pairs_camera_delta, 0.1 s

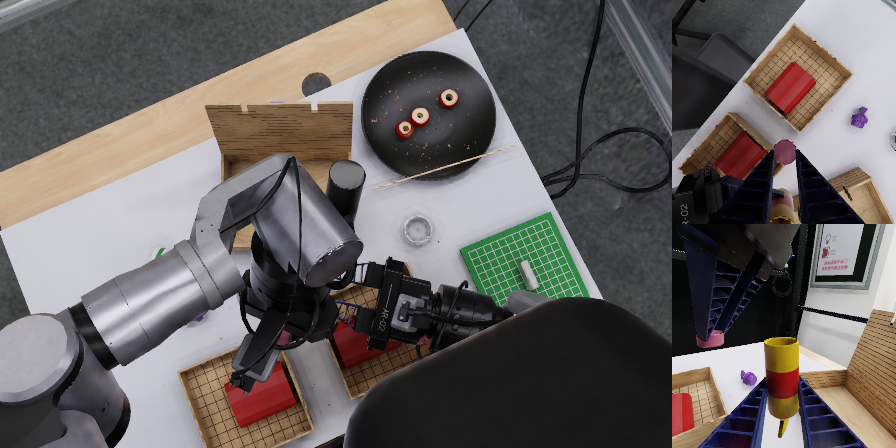R -26 81 992, -97 -23 -4, 23 -97 5, 30. L -68 138 940, -14 56 82, -91 -40 12, 23. Camera 1129, 0 -17 -99

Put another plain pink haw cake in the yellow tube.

R: position x=+0 y=+0 z=+0 rotation rx=+0.0 ry=+0.1 rz=-0.1 grip=-12 | L: position x=+22 y=-55 z=-25 rotation rx=+1.9 ry=+0.1 rz=-3.0 grip=-13
